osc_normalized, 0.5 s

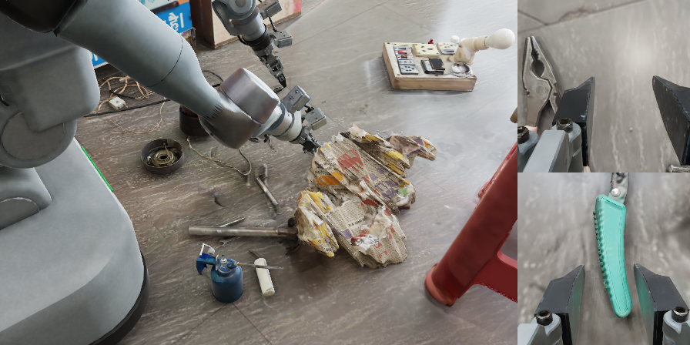R 598 -93 14, 63 -9 -77, -15 -99 -1, 32. L 633 138 92, 39 -13 -91, -20 -98 5, 36. Camera -138 -844 1008, 40 57 -72, 81 -58 -1

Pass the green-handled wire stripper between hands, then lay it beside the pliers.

[0.013, -0.001, -0.010, 0.000, -0.001, 0.005, 1.00, 0.000, 0.000, 0.000, 0.000, 0.000, 0.000, 0.28]
